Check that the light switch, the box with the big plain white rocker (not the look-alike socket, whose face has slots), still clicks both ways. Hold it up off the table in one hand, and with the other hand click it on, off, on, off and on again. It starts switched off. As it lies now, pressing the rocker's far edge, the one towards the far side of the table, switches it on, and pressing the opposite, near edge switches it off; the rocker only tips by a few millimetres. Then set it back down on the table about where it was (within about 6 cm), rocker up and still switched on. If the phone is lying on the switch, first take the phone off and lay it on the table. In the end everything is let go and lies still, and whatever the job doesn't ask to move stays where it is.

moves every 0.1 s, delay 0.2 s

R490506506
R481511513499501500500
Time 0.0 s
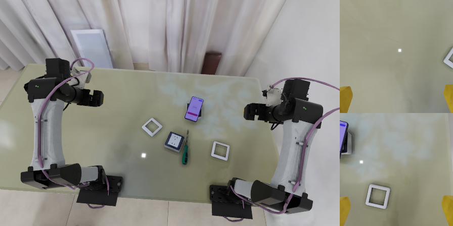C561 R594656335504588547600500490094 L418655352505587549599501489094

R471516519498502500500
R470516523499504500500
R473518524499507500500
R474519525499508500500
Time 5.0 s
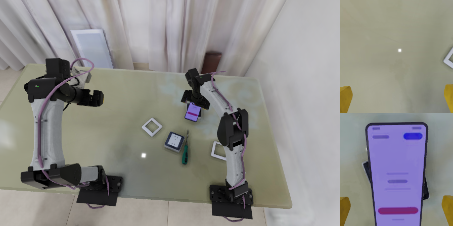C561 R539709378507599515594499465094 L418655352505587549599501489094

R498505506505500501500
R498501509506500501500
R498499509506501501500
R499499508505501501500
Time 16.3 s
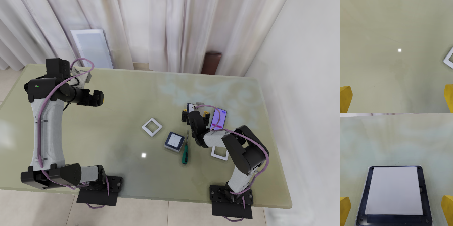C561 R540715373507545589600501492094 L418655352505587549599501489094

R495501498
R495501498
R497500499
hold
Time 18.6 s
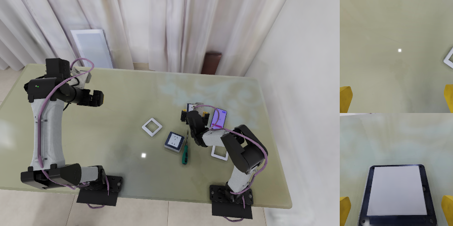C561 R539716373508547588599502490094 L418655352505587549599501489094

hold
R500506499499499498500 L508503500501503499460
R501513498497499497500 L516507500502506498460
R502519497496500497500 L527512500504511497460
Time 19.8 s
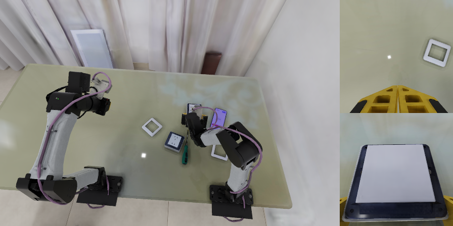C561 R539724372509552585600498490086 L436666351523583550593496463000

R500485500 L538506505511519494500
R498470499499498499490 L534504505510518494500
R496457498499496499490 L530502505510516494500
R493445499500494500490 L527501505509515494500
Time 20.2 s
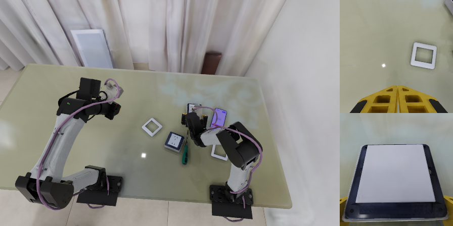C561 R539724372510554584600497491086 L448672351537579549583495445000

R485442500500487500490 L530502503509516494500
R479448497497481499490 L533503502510518494500
R475462493495476498490 L535505502510520494500
R473472489494474497490 L534505502510520493500
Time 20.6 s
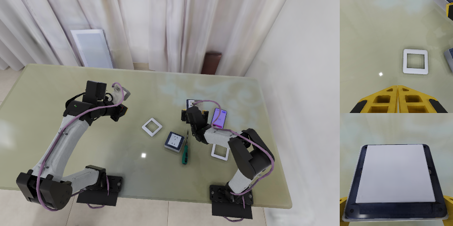C561 R536709372501555584600498500086 L456675351547574547575495434000

R471480487495472498490 L534504503510521493500
R470483486497471499490 L534506503510521493500
R470481486499470501490 L534507503509521493500
R469478486502470502490 L533508502509521493500
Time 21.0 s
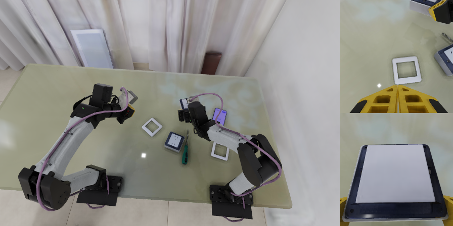C561 R529706369483562576597498524086 L464678351559569543562497421000

R468476486504470503490 L531506502509522493500
R467475485505469504490 L531506501510522493500
R468476484506469505490 L530506500509522493500
R469476482507469506490 L529506499509522493500
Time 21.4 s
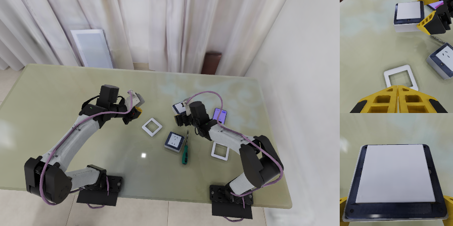C561 R522707365466565568589499545086 L471681352567564537549498413000

R470476481508469507490 L528505499509522493500
R471478479508469508490 L527506498509522493500
R478479484508477507490 L521503496507517494500
R480480484509478507490 L518503496506516494500
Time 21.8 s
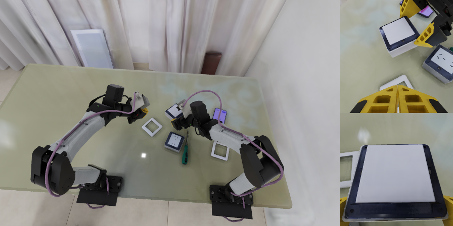C561 R514706359445564554572503570086 L478684353577558526530503405000

R482482484509480507490 L516502495506515494500
R483484483509480507490 L516504496505515495500
R487485487508484507490 L514503495504513496500
R489485489508486507490 L513501495503511496500
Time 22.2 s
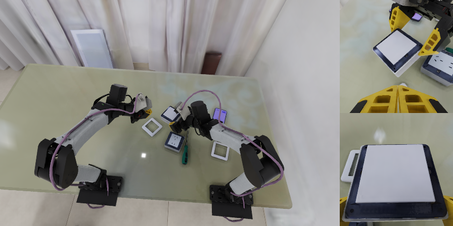C561 R510705356436561546560503580086 L482685353581555521520507402000

R490485490508487507490 L513499496504511495500
R489486489507487506490 L514498498504510495500
R490487490507488506490 L513498498503509496500
R491487490507489505490 L513498498503509496500
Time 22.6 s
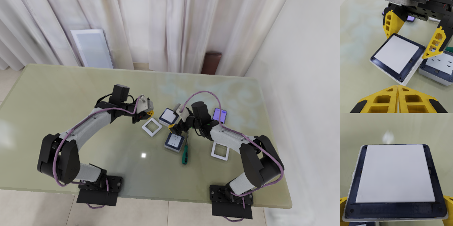C561 R508705353429558540551503586086 L484688353583553516513509401000

R492488491506490505490 L513497499503508496500
R494489492505492505490 L511495500503507496500
R495490494505493504490 L509493500502505496500
R496490495505495504490 L508492500502505496500
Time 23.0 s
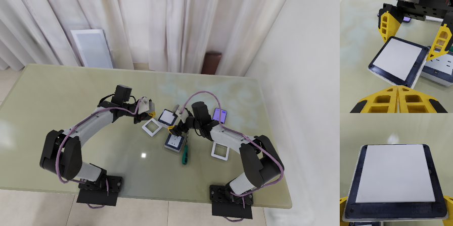C561 R507704351425556536545503589086 L486690352584553512508510401000

R496491496505495504490 L507492499502504496500
R496491496504496503490 L507492499502504496500
R497491497504496503490 L507493499501504497500
R497491499503498502490 L506494499501503497500
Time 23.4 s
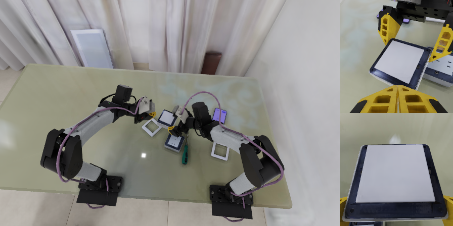C561 R506704350423554534542502591086 L487689352585551511507511401000

R498492499503499502490 L504496500
R499494500
R500496500
hold
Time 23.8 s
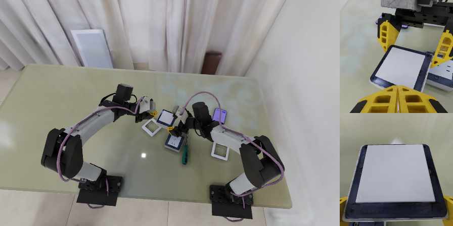C561 R505702350422552535541500591086 L488687352587549509504512401000

hold
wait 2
L512509498504503503500
L525516496509505505500
L522526497509504505500
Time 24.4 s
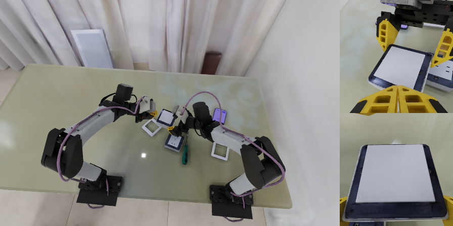C561 R505701350421551535540500591086 L489687352587549509503512401000

L510533503507501504500
L497540507504497503500
L493544508503496503500
R499498500 L493518507502496503500
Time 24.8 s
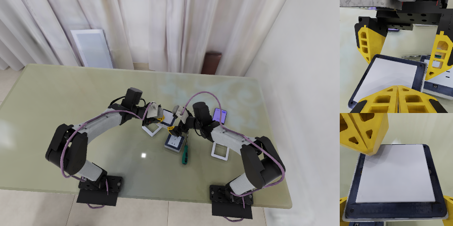C561 R506702350422552535541500591086 L497694349587549504495518402000

R496493502 L491495506500495504500
R495490503503498503490 L494484504499495506500
R496490503502498503490 L498477502500495505500
R497494502 L511481494500495504500
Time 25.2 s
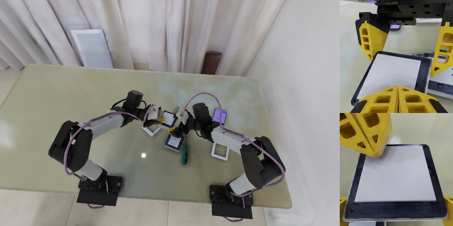C561 R506703349423553535541501591086 L497696350588548505495519402000

R499498502 L523489487500496504500
L526496485499496503500
R502503500 L517498494500494502500
R502504500 L507499504501492501500
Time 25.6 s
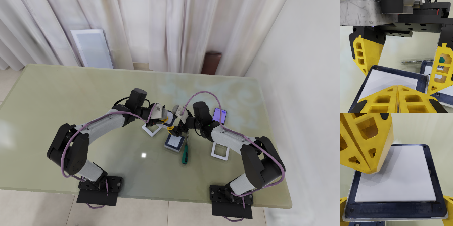C561 R505701350421550534540500592086 L502692346586550504493520402000

R502504500 L500510508501492501500
R502504500 L497522508501493501500
R502504499 L495536505500495502500
R502504499 L495545505499495502500
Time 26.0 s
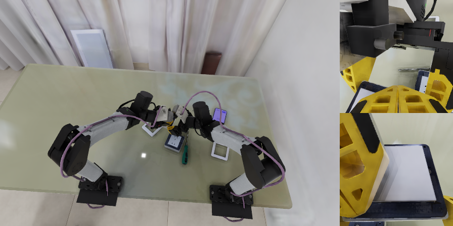C561 R505700350421550534540500592086 L507692344587550505494520402000

L494522505499495504500
R497496501502499502490 L492501504497494506500
R495493501503498504490 L486490505496493508500
R495493501503498503490 L482483506496493507500
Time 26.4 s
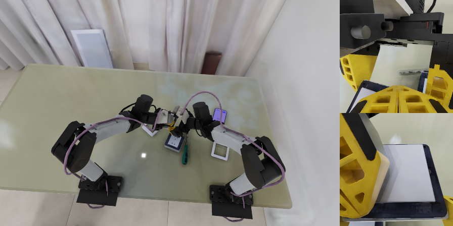C561 R507703350424555535542501591086 L509695345589545505494523403000

R497497499 L475486508498494505500
R500502499 L472489510499495504500
R502504499 L471493511500496503500
R502505499 L476493508
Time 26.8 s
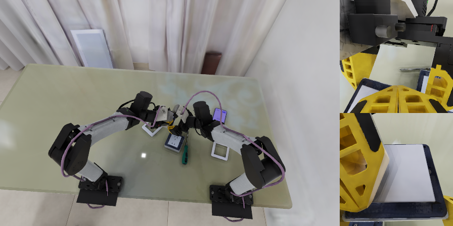C561 R505700350421550535540499592086 L504692347586550507497520402000

R502505499 L481492504
R502504499 L485489503
R502504499 L489489501
R502504499 L489489502
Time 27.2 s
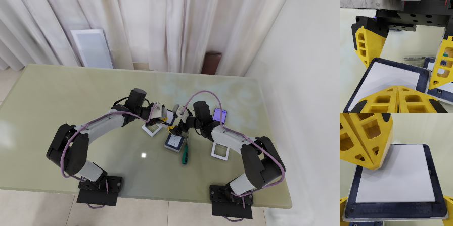C561 R505700350421550535540499592086 L499693349585552508498518402000

R502504499 L488489502
R502503500 L486488504
R502502500 L487488504
R501502500 L490488502
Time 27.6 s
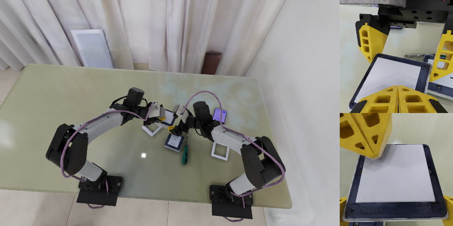C561 R506701350421551534540500592086 L497692350585552507497518402000

L493489500
L494490499
L495490500
L495490500
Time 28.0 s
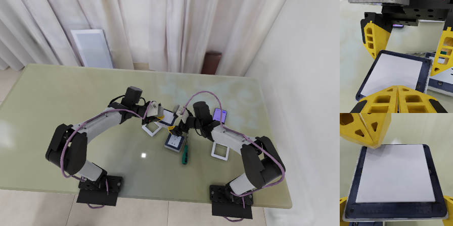C561 R506701350422552535541500591086 L496692351585552507497519402000

L495491501
L497495501
hold
hold
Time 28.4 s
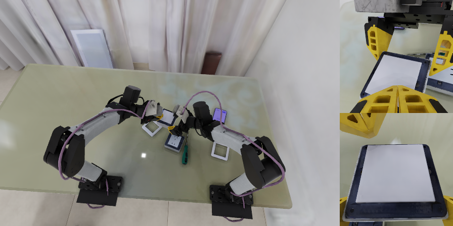C561 R506701350422552535541500591086 L495689351586551509498520402000

hold
L500516500
L500531500
L500531500
L500540500
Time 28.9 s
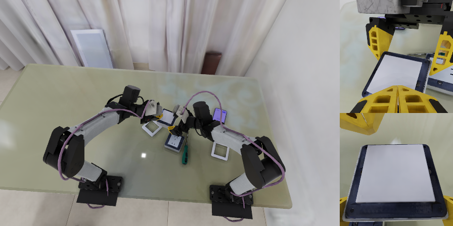C561 R506701350422552535541500591086 L494689351586551509498521402000

L501541502
L500519501
R498496500 L499497501
R496492501502498503490 L501486499497498503500
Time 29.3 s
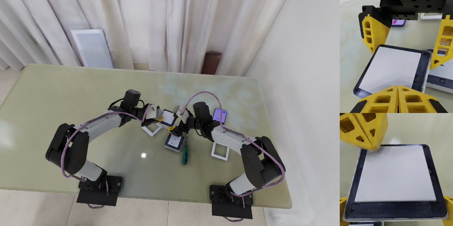C561 R507703350423554535542500591086 L495696350587549508497522402000

R496492502502499503490 L505479498498498503500
R498495501 L518484492
R499497501 L529495486498498503500
L534503483497498503500
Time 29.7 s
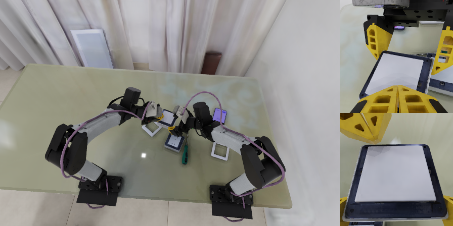C561 R506702350422552535541500591086 L496691351587549508497522402000

L525506492498496502500
L515507502500494501500
L507519507501494501500
L504533506500495502500
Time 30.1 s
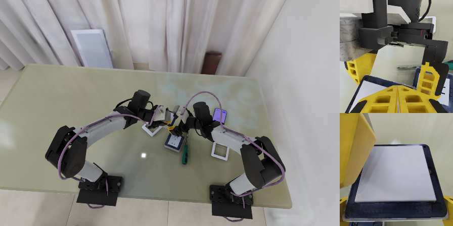C561 R506702350422552535541500591086 L505689344587550504494520402000

L501549504499496502500
L501558503498496503500
L502524503499497502500
R497494501502499502490 L500498502498496504500
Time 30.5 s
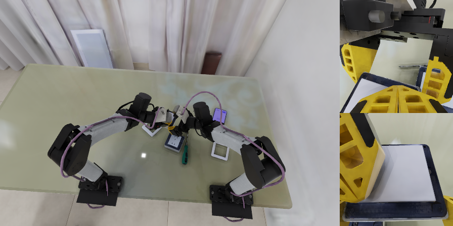C561 R507703350423554535542501591086 L506695345588547506495522403000

R495491501503498503490 L494488503497495506500
R495492501503498503490 L490482505497495505500
R499497501 L478487509498496504500
R502502500 L467495513498497504500
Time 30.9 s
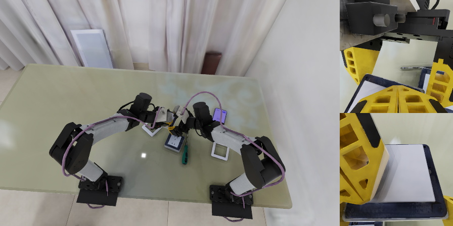C561 R506702350422552535541500591086 L506693346587548507496521402000

R503505500 L462503514498498503500
R503505500 L473506507
R503505500 L486506499499503501500
R503505500 L496514496500504500500
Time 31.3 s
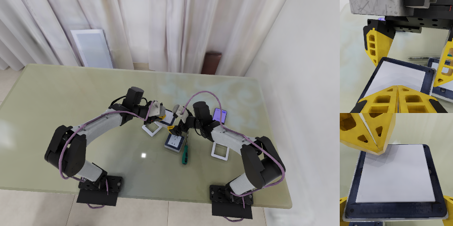C561 R505700350421550535540499592086 L495691352585551511501520402000

R503505500 L499524496
R503505500 L499536498
R503505500 L499548498
R502503500 L499523500
